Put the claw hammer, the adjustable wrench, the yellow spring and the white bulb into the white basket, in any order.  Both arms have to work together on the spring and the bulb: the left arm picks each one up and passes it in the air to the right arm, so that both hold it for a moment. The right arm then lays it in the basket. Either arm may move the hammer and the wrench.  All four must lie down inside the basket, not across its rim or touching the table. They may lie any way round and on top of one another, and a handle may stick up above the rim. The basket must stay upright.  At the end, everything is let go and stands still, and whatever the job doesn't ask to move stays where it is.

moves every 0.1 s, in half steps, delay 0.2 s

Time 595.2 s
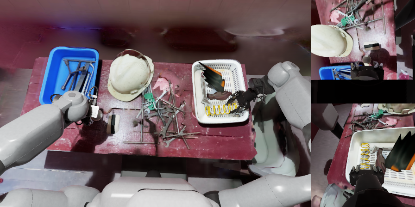C574 R588735311465591478486518597050e608619248 L423723303495599515483514403075e395593232

R499506502500498500514
R499502502500498500513
R500500503502500501511
hold
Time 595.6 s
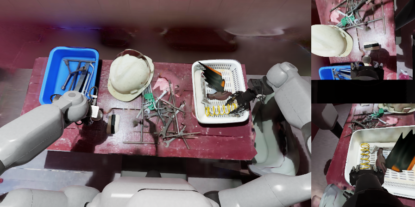C574 R588736311465591478486518597055e608619249 L423723303496599515483514402075e395593232

hold
hold
hold
R500480503503500500500 L500520500
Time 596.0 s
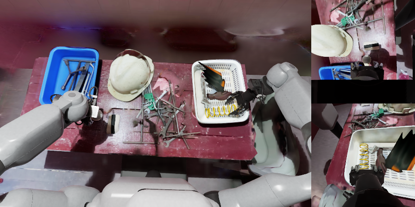C574 R588736311465591478486518597062e608619248 L423723303496599515483514402075e394593233

R501460506506500499500 L498542499
R498448506507500501500 L498548496
R499444504507500501500 L497542497
R499444504507500501500 L497534500
R498444506509500502500 L499532502
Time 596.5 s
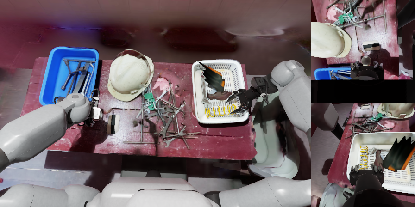C574 R589727312465592482485513598062e608616244 L422731303496599515483514402075e394595238

R495444506507500503500 L499530504
R493444505506502502500 L498530506
R481450511505504507500 L499516507500500500460
R467456512506504512500 L499506504500500500460
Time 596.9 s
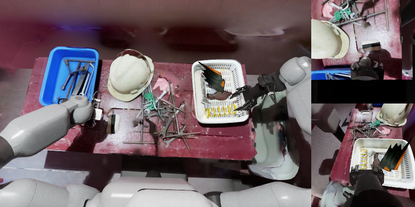C574 R588718313464592486485509598062e609613239 L422737303496599515483514402075e393597242

R456476511503506515500 L501500506500500500460
R447490509501506518500 L500498503500500500460
R441502506498506519500 L517478501501500498460
R444506506497506520500 L534456499501502498460
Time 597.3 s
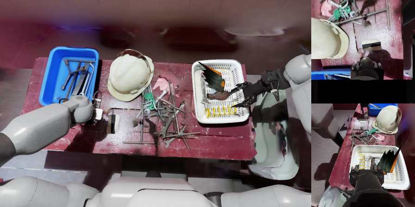C574 R581710315455589490488505599062e610613236 L422738303496599514483513402057e393598244

R442506505497506520500 L550450504499502489490
R444508506495506519500 L558458508498498478490
R442506505495506519500 L562462516497496469490
R442506505498506519500 L565462519496496463490
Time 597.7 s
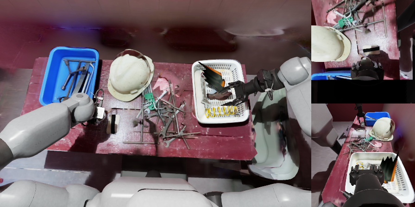C574 R570710317443582492492505600062e612616237 L430731302502599512485512402057e393597240

R442506505498506519500 L564462526496496463490
R441506504495506519500e502510514 L561464529496496463490
R442506505495506519500e500512516 L560466530494496462490e449550506
R443508503495506519500 L557466531493494461490e448556510
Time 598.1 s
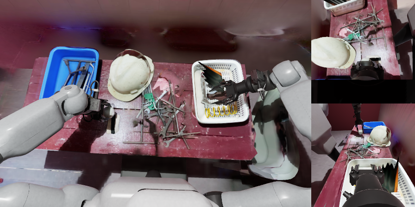C574 R559711319432573494497505600062e613619239 L443724304527596508491511401057e385602237

R443506503497506520500 L559464532496494461490
R443508503497506520500 L558466534496496461490
R442506502497506520500 L557466531493496461490
R442506502497506520500 L556468532494494462490
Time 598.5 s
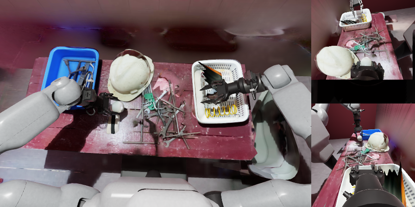C574 R547711321422563497501507600062e614622242 L456717309553585505497508400057e376612240

R442506502497504520500 L557466531494494462490
R443506503495504519500 L559468529494496462490
R445506505496506517500 L556468529494496462490e482552532
R446506503496506517500 L556468529493496461490e484554533
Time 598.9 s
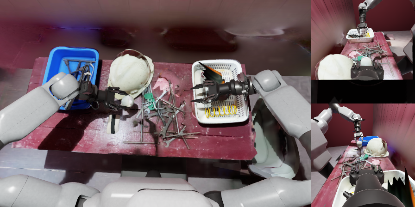C574 R536711323414551499504509600062e615627244 L468710315574567503502502400057e372620245

R458504497496504515500 L557466531493494461490
R471506497497502510500 L556468529494494462490
R476502501498502509500 L557468528494496462490
R474502500498502509500 L556470529492496463490
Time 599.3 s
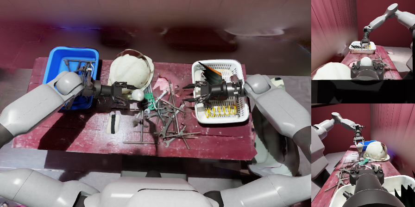C574 R527712324409542502507511599062e616630247 L481703320590543503505496400057e370630252

R476502498499502507500 L553472527494496467490
R476504498498502506500 L548476523495496468490
R484502497 L530486514497498482490e504530524
R481502498498500506500 L518494509498498490490
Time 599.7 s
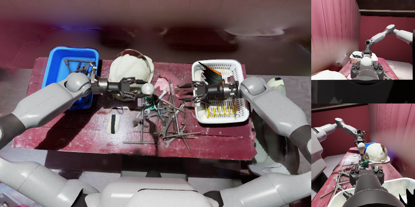C574 R523712325407537504509512599062e616632249 L493695326599515505507488401057e372637260

R479502501498500509500 L520484513500498487490
R481504498498500506500 L523486513498498483490
R488504498 L525488510498498483490
R491500498 L515494507499500492490
